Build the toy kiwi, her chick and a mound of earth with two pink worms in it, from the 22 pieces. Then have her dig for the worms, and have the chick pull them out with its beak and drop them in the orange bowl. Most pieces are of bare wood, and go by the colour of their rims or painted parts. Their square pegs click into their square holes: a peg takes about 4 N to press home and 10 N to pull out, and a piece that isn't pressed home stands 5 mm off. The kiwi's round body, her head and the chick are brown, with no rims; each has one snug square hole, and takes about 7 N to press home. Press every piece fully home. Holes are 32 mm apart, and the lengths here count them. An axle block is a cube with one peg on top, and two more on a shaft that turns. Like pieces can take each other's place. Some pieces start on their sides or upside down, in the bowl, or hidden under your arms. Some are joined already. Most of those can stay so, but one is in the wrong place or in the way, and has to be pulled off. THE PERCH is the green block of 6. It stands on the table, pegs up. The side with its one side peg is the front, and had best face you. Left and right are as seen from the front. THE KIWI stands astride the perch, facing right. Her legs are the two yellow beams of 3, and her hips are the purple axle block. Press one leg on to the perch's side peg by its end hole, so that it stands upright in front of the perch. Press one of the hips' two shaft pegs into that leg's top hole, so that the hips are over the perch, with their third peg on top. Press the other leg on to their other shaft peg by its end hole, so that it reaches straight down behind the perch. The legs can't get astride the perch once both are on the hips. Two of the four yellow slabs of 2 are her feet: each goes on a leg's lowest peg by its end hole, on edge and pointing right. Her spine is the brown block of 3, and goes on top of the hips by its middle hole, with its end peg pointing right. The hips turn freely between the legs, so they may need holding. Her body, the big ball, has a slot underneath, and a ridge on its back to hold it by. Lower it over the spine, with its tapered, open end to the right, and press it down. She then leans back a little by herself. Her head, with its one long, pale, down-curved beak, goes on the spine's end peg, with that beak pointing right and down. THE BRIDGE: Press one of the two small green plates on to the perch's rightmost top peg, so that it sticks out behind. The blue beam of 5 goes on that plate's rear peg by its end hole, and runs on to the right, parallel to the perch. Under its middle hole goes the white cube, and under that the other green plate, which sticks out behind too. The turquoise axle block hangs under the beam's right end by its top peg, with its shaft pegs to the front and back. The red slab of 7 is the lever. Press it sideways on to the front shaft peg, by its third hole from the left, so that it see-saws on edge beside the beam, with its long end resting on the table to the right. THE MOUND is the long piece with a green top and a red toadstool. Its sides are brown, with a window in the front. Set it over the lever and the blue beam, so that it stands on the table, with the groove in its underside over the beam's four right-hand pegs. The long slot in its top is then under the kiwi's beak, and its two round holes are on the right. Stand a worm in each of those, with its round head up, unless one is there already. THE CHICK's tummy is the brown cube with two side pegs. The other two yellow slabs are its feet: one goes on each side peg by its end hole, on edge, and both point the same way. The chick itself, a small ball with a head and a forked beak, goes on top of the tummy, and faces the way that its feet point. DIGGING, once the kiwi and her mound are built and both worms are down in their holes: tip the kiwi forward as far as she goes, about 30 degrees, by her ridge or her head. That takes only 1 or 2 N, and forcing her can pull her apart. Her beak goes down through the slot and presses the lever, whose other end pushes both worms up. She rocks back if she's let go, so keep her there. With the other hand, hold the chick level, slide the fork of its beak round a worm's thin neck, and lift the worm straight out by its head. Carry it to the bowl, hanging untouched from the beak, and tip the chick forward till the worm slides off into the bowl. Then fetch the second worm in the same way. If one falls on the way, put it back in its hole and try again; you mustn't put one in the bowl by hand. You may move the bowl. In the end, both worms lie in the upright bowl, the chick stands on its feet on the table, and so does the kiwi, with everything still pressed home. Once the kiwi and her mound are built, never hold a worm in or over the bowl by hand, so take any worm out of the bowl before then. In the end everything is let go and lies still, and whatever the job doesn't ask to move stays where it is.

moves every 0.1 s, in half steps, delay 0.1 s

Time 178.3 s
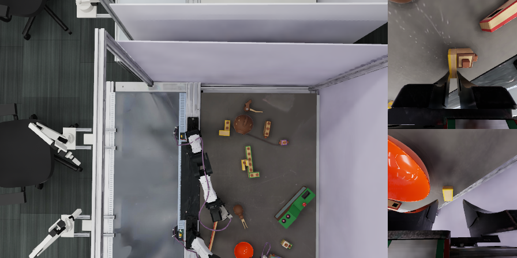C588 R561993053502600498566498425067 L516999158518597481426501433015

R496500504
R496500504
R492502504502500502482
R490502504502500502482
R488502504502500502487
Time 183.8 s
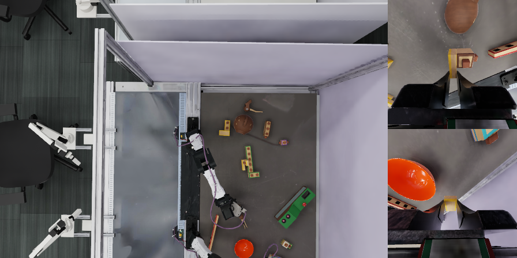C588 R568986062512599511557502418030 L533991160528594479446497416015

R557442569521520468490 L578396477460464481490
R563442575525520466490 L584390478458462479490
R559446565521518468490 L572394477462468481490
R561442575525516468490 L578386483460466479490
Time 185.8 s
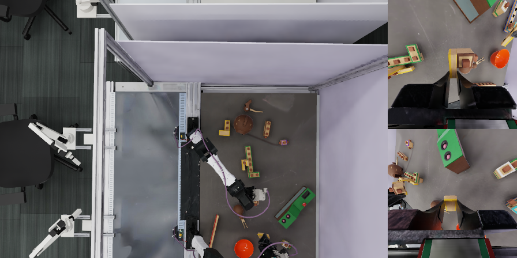C588 R591968111546563563539549422030 L566968166558577472494470405015

R500408580540492487490 L522418488478492482490
R494402586542488487490 L520418488478492482490
R488396588542486489490 L520418488478492482490
R485404578538486489490 L520418488478492482490
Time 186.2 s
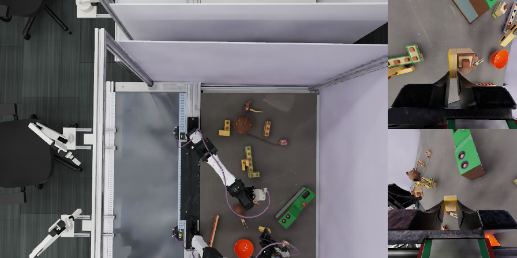C588 R591962121544551573540562433030 L566967166558577473495470405015

R478398580540482491490 L520418488478494484490
R470394581542480493490 L520418488478494484490
R471404569536482491490 L518424488480494484490
R461402573536476493490 L518436490482494486490
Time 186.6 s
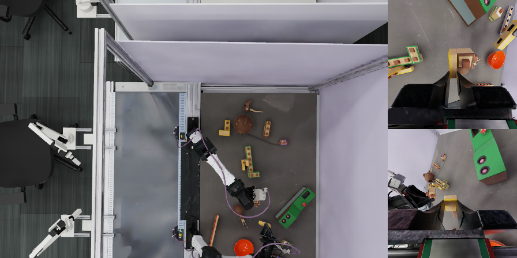C588 R589954132538537585541575448030 L566964165560575471495467406015

R457402571536474495490 L516446492486496488490
R461410561532476493490 L514450492486496490490
R455426559532476495490 L514450492486496490490
R453440553530476495490 L514450492486496490490
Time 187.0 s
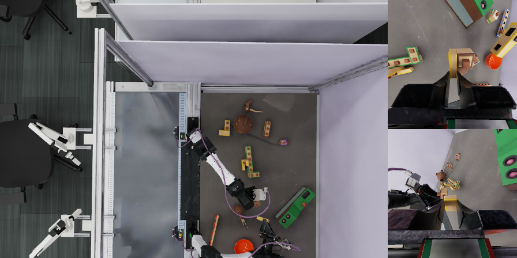C588 R586948138531527591542582461030 L567964165560574471495467406015

R457448545526478496490 L514450492486496490490
R463454537520480492490 L514450492486496490490
R469460529516482490490 L512452492488496490490
R470466525514484488490 L510460494490498490490
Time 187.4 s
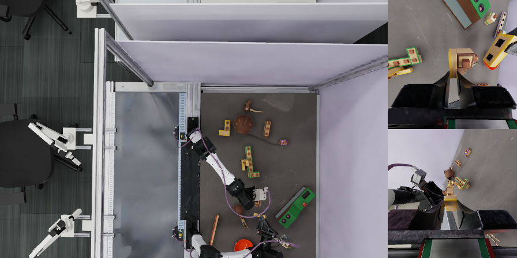C588 R582948143524519595540588473030 L567961165562573469496464407015

R472470525512484488490 L506478496494498494490
R474470522510486488490 L502496498
R476470520508488488490 L500506500
R478476516508488488490 L500506500
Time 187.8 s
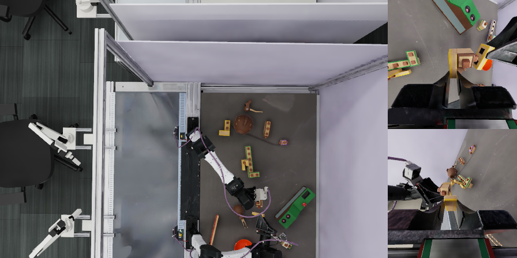C588 R580949145520515597540589478030 L568956164564569467495460408015

R476480516508490490490 L500506500
R480474516506490488490 L500506500
R482472514506492488490 L500506500
R486464512504492486490 L500506500
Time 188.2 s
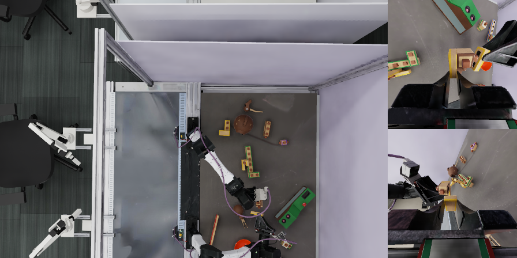C588 R579951146518514597540590480030 L568956164564569467495460408015

R486464512504492488490 L500506500
R486466512504492488490 L500506500
R486464512504492488490 L500506500
R486464512504492488490 L500506500
R486466512504494488490 L500506500
R486466512504494488490 L500506500
R486466510504494488490 L500506500
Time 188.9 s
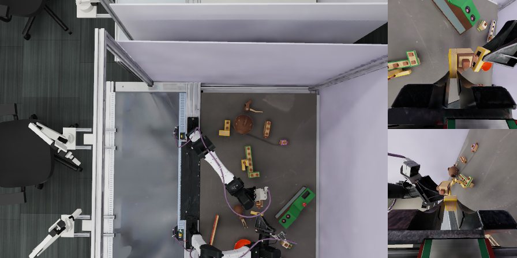C588 R579951146518513598541589481030 L569956164565569467495460408015

R486466510504492488490 L500506500
R484466510502492488490 L500506500
R484464510502492490490 L498506500
R486464510502494490490 L498506500
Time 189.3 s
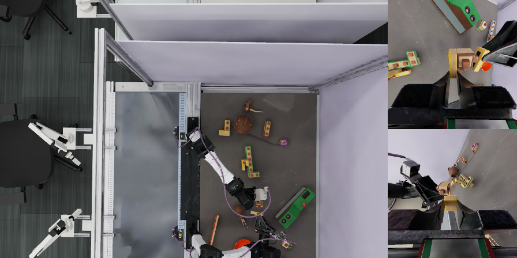C588 R579951146518513598540590481030 L569956164565569467495460408015

R488462510504494488490 L498506500
R490462512504494486490 L500506500
R490462510504494486490 L498506500
R488464510502494486490 L498506500
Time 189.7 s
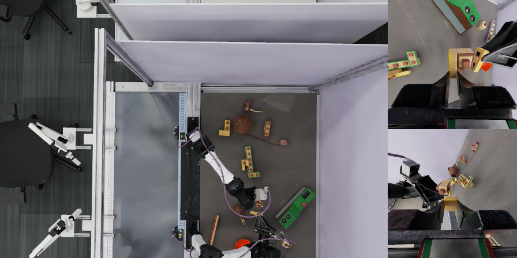C588 R579951146518513598540590481030 L569956164565569467495460408015

R486464510502494488490 L498506500
R486464510502494488490 L500506500
R486464510502494488490 L498506500
R486464510502494488490 L498506500
R486464510502494488490 L498506500
R486464510502494488490 L498506500
R486464510502494488490 L500506500
R488466510502494488490 L500506500
R490470508502494490490 L500506500
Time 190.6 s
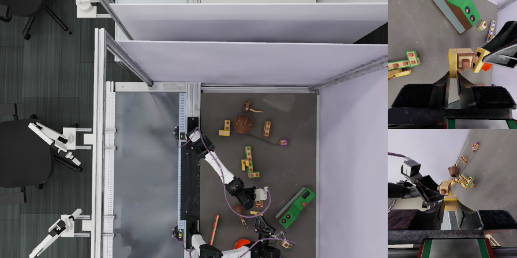C588 R578950147517512598541589481030 L569956164565569467495460408015

R496480504502496492490 L498506500
R502488500 L498506500
R504490500 L498506500
R504490500 L500506500
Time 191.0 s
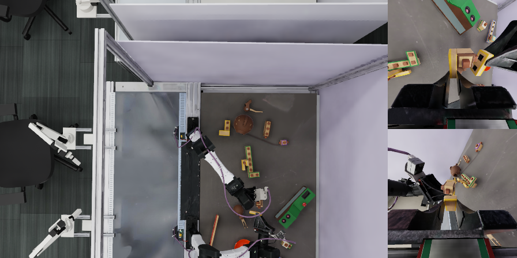C588 R577948147515511598543588483030 L569956164565569467495460408015

R502490506502498496490 L500506500
R498490510502496498490 L498506500
R496488516502494498490 L498506500
R494490518502492498490 L498506500
R496490514502494498490 L498506500
R500490506 L498506500
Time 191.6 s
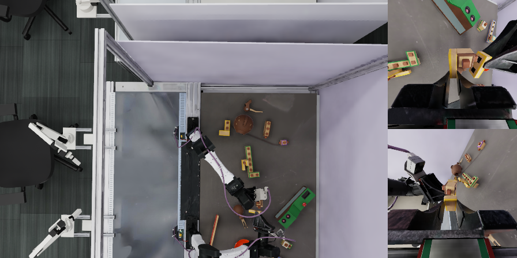C588 R576947150513511599544588485030 L569956164565569467495460408015

R504490502 L498506500
R506492500 L500506500
R506492500 L500506500
R506492500 L500506500
R506492500 L498506500
R506492500 L498506500
R506492500 L500506500
R506492500 L500506500
R506492500 L500506500
R506492500 L500506500
R506492500 L500506500
R506494500 L500506500
R504496500 L498506500
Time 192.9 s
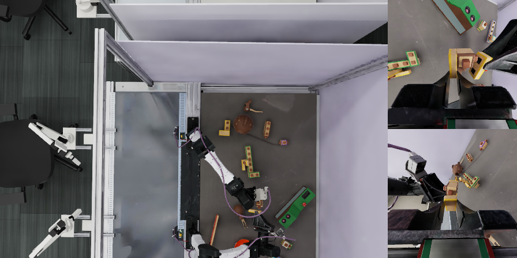C588 R575946150512510599546588486030 L569956164565569467495460408015

L500506500
L500506500
L500506500
L498506500
L500506500
L500506500
L500506500
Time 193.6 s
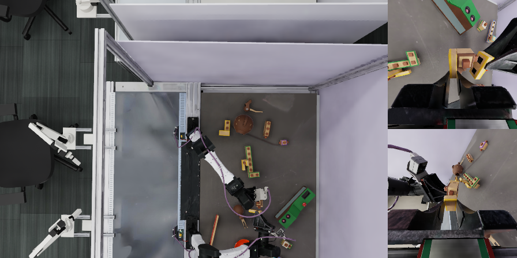C588 R576946150512510599546588486030 L569956164565569467495460408015

R502504500 L498506500
L498506500
L500506500
R502504500 L500506502
L500506502
L498506500
R504504496500502500490 L498506500
R506506494 L498506500
R506508494 L500506500
R504508494 L500506502
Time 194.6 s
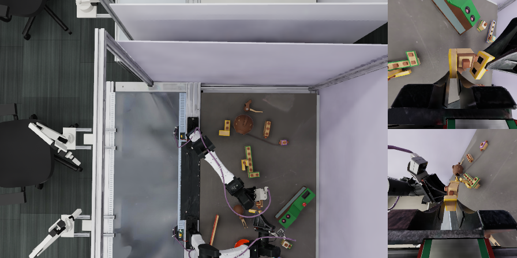C588 R576946150512510599545588486030 L569956164565569467495460408015

R504510500 L500506502
R504512504 L500506500
R504512506 L500506500
R502516508 L498504500
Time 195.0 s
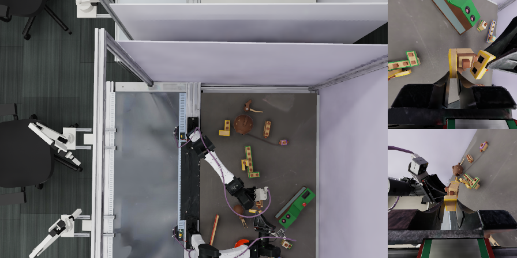C588 R576945150512510599546588486031 L569956164565569467495460408015

R500520508 L500506500
R498524510498502506490 L498504500
R498526506498502508490 L500506500
R498528504498504508490 L500506500
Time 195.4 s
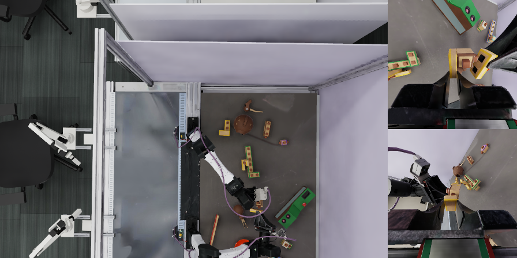C588 R577944151512509599548587487030 L569956164565569467495460408015

R498528502498504508490 L500506500
R498530500498504508490 L500506500
R498528500498504506490 L500506500
R498528500496504506490 L500506500
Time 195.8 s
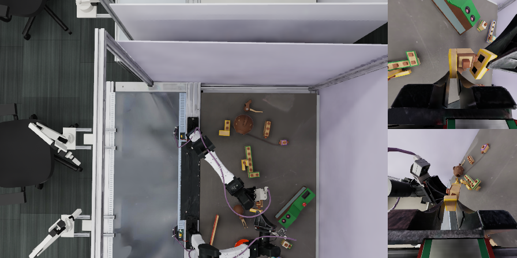C588 R577944151512509599547587487030 L569956164565569467495460408015

R498528500496504506490 L500506500
R498528500496504508490 L498504500
R498528500496504508490 L498504500
R498528500496504508490 L500504500
R498528500496504506490 L500504502
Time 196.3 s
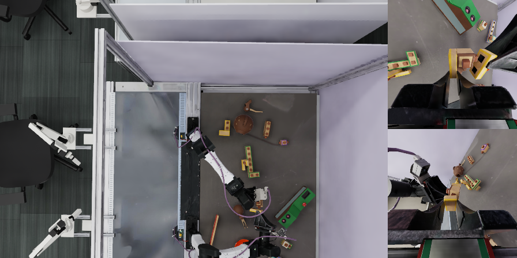C588 R577944151512509599547587487030 L569956164565569467495460408015

R498528500496504506490 L500504502
R498526500496504506490 L498504500
R498526500496504506490
R498528500496504506490
R498528500496504506490
R498528500496504506490
R498526500496504506490
R498526500496504506490
R498526502498504506490
R498526502498504506490
R500526500498504506490
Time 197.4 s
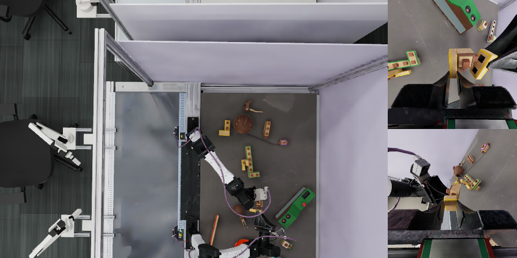C588 R576945151511509599546588487031 L569957164565569467495461408015

R500520500496504504490
R502518500
R502516500
R502516500
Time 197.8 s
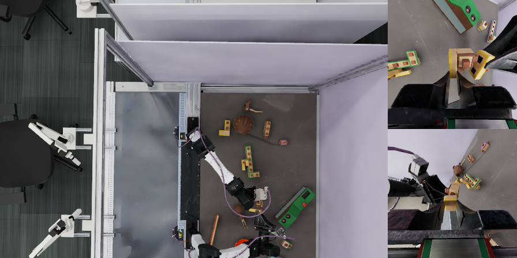C588 R576945151511509599546588487030 L569957164565569467495461408015

R502516500
R504514500
R504514502
R506514496
R508512490498506504490
R510510484498506506490
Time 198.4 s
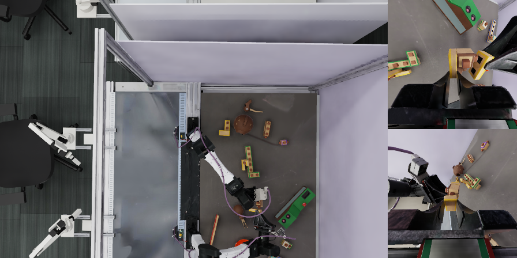C588 R576946151511509599545588487030 L569957164565569467495461408015

R510508484498506506490
R508508488498506504490
R510508488
R510506488
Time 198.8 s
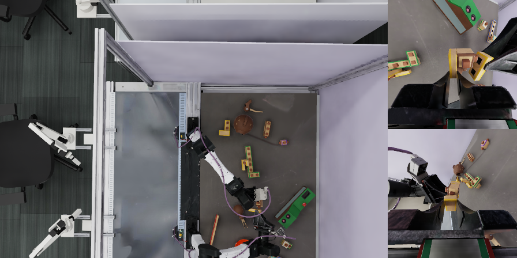C588 R575946151511509599543589487030 L569957164565569467495461408015

R510506488
R510506488
R510506490
R510506490
R510506490
R510506490
R510506490
R510506490
R510506490
R510506490
R508506494
R506506498
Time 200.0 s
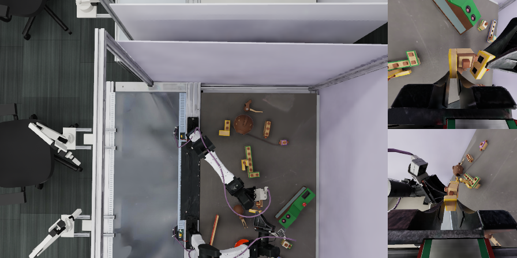C588 R576946150513509599543589486031 L569957164565569467495461408015

R504506500
R504506500
R504506500
R504506500
R504506500
R504506500
R502504500
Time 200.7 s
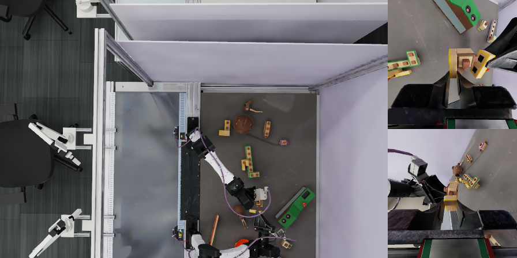C588 R576946150513510599543589485030 L569957164565569467495461408015

R502504500
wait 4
R500502498498498500490
R498500494498498498490
R498498494
R496496496
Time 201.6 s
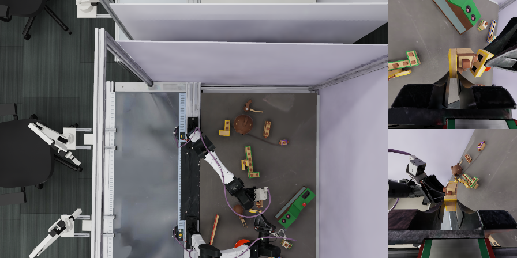C588 R577947149513511599544588484030 L569957164565569467495461408015

R496500504
R498500510
R498500514
R498500514
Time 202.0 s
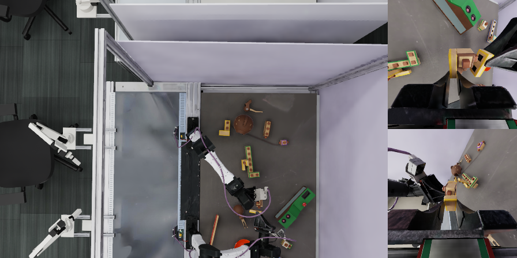C588 R577947149514511598544588484031 L569957164565569467496461408015

R496502514
R494506516
R492508514
R490508514
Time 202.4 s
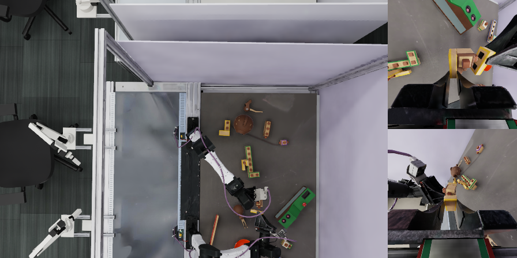C588 R578946149515511598546587483031 L569957164565569467496461408015

R488508512
R488510510502498506490
R488510510502496506490
R488510510500496506490
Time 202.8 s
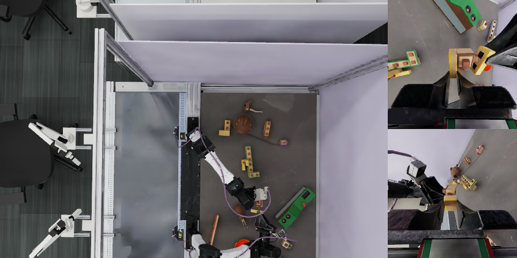C588 R578947150515511598546587484031 L569957164565569467496461408015

R488508510
R488506510
R490506510
R490504510
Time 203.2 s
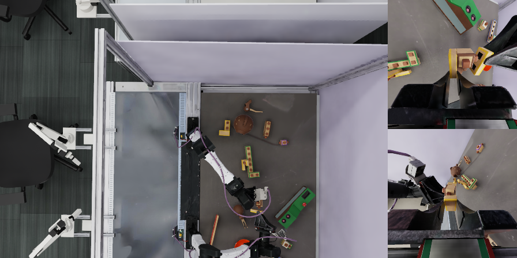C588 R578947150515511598545588483030 L569957164565569467496461408015

R490502510
R492502512
R492502510
R492502510
R492502510
R492502510
R492502512
R492502510
R494502506
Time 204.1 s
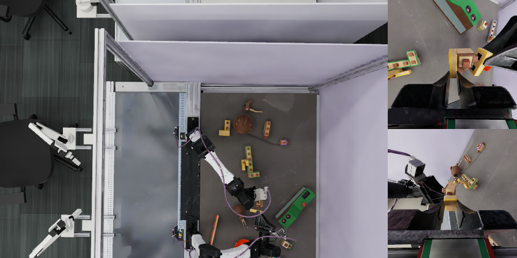C588 R577947150514511598544588484030 L569957164565569467496461408015

R496502502
R496502502
R496502502
R496502502
R496502502
R496502502
R498502508
R498502514502498502490
R500502512
R500502510
